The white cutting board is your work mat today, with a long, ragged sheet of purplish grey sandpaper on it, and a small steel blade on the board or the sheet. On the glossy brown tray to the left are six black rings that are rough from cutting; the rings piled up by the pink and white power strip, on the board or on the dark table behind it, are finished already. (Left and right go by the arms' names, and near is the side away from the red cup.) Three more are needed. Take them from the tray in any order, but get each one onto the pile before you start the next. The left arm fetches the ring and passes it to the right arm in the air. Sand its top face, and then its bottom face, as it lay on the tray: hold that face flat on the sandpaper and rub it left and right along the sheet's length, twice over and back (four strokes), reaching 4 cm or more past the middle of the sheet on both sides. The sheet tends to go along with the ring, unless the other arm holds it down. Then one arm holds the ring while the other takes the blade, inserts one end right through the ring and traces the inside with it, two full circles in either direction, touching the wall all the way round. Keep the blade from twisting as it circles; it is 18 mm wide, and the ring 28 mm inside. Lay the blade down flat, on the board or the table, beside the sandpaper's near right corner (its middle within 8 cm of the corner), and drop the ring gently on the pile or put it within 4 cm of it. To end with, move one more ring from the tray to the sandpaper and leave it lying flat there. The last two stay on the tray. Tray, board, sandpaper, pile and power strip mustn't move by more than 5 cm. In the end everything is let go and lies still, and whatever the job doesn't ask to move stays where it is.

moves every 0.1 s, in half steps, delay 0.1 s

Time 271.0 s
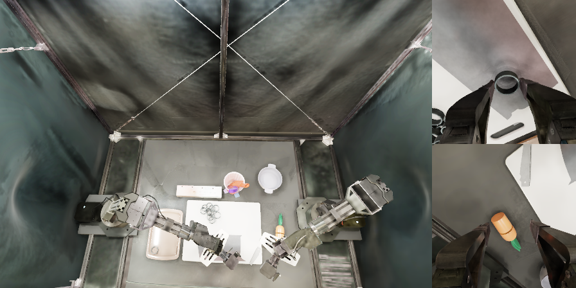C564 R564773266501600500419501559052 L502801266502600502445503417032

L491518504502500506508
L492512503
L496506501
hold
L500490500
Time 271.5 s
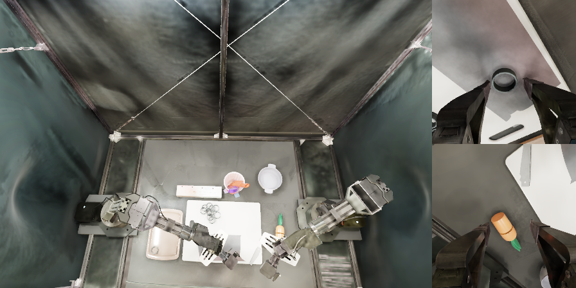C564 R564773266501600500419501559052 L501804266500600503445502417042

L500478500
L500454500
L502432499
L488408496497500492500
L469398494497500492500
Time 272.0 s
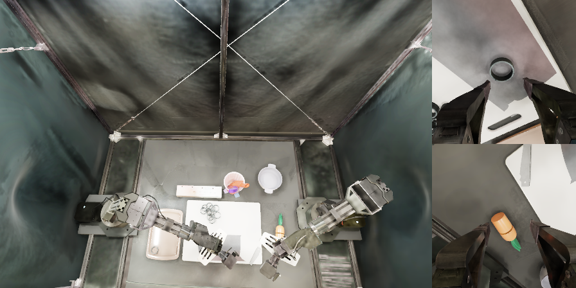C564 R564773266501600500419501559052 L499799267497600504445501417042

L442394493498500494500
L422398492
L430414492
L445434494
L469462497
